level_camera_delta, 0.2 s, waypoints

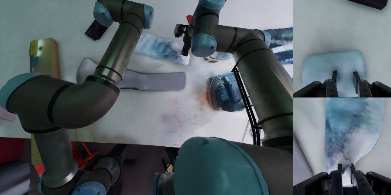R 200 618 337, 0 100 0, 30 0 95, 16. L -138 657 491, -1 100 0, 30 0 95, 33. Camera 692, -2 99 12, 100 2 0

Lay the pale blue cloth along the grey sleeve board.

R500501500500501500484 L498502499500500500499
